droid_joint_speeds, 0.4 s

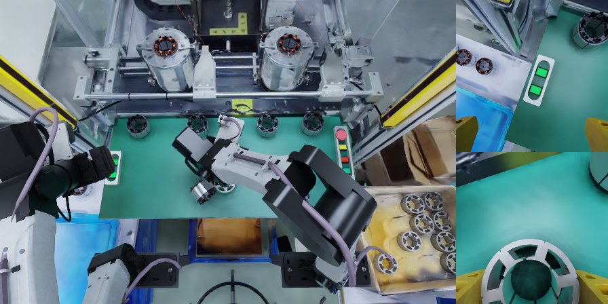R joints 50 113 63 -26 34 65, 314 2 229, 55 -20 -81, -34 -94 0, 59. L joints 23 55 48 -54 2 3, 220 320 377, 46 16 -87, 34 -94 0, 83. Camera 45 -3 944, 34 1 -94, -1 -100 -1

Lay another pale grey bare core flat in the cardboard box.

[-0.05, -0.34, 0.04, -0.31, -0.02, -0.06, 0.80, -0.73, -0.27, -0.21, 0.14, -0.13, -0.24, 0.10]
